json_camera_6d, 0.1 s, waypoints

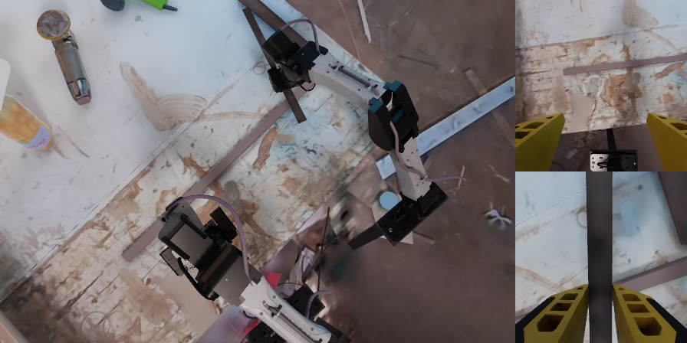R 71 -257 1307, -16 -1 99, 91 -38 14, 23. L -132 131 958, -31 -14 94, 77 -61 17, 91. Camera 1276, 0 -26 -97
{"right": {"position": [0.071, -0.257, 1.307], "rotation": [-0.375, -0.924, -0.073, 0.914, -0.382, 0.138], "gripper": 0.023}, "left": {"position": [-0.132, 0.131, 0.958], "rotation": [-0.554, -0.778, -0.297, 0.771, -0.614, 0.169], "gripper": 0.091}}

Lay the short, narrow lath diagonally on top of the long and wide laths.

{"right": {"position": [0.044, -0.272, 1.332], "rotation": [-0.136, -0.988, -0.078, 0.989, -0.139, 0.045], "gripper": 0.000}, "left": {"position": [-0.132, 0.131, 0.958], "rotation": [-0.553, -0.779, -0.295, 0.774, -0.611, 0.164], "gripper": 0.092}}
